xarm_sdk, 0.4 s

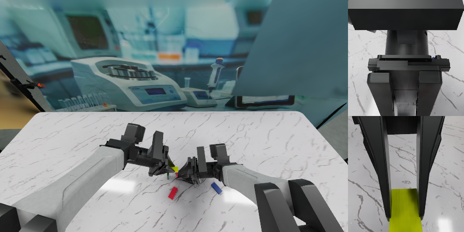R 411 -23 15, 3 98 -22, 100 -3 0, 16. L 413 3 88, 1 -89 -45, -100 0 -3, 16. Camera 182 -12 619, 69 1 -72, 1 -100 -1
right.set_servo_cartesian([410.9, -22.9, 15.0, 178.8, -77.4, 89.7])
right.set_gripper_position(188)
left.set_servo_cartesian([412.5, 3.2, 88.4, -176.7, -63.3, -93.2])
left.set_gripper_position(180)

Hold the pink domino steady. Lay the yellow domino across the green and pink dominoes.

right.set_servo_cartesian([411.0, -22.9, 15.1, 178.7, -77.4, 89.9])
right.set_gripper_position(99)
left.set_servo_cartesian([412.0, 4.7, 67.1, -177.9, -62.0, -92.1])
left.set_gripper_position(72)
